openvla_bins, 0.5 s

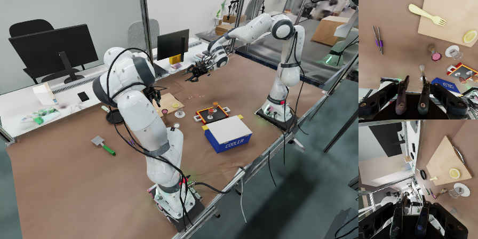R 45 -321 1325, -91 40 -5, 34 82 46, 45. L -149 -82 1151, 36 85 38, 66 -52 55, 40. Camera 964, 0 -72 -70

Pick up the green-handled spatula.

128 128 128 128 128 128 135 87 146 117 129 125 126 120
